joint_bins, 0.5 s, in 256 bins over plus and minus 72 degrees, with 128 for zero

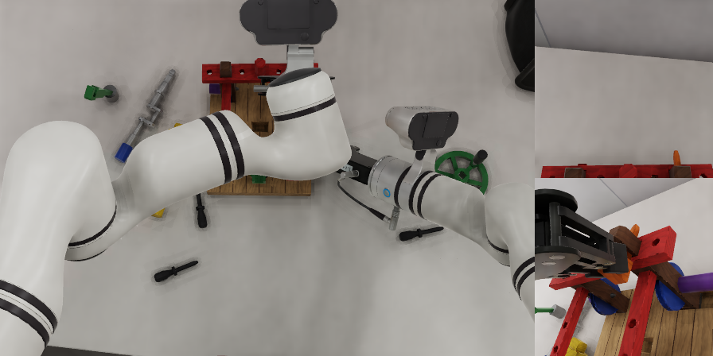R joints 39 115 -119 -28 -52 -37 121, 440 -7 28, 41 72 -55, 34 -69 -64, 0. L joints -82 -114 131 47 139 70 -252, 491 14 125, 48 4 -88, 9 -100 0, 12. Camera 105 10 1018, 27 3 -96, 10 -99 0

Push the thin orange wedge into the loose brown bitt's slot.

128 128 128 127 128 128 128 0 128 128 127 128 128 129 128 85
